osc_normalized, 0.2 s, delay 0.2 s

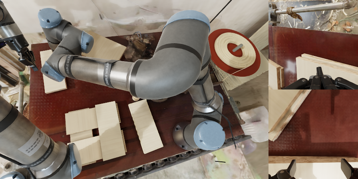R 530 220 73, -1 19 -98, -100 -8 0, 88. L 523 370 88, -58 -10 -81, 81 7 -59, 0. Camera 88 0 747, 31 -18 -93, -23 -97 11

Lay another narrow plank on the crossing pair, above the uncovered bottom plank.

[0.018, 0.011, -0.001, 0.000, 0.000, 0.000, -1.00, 0.017, 0.012, -0.004, 0.000, -0.004, 0.012, 1.00]
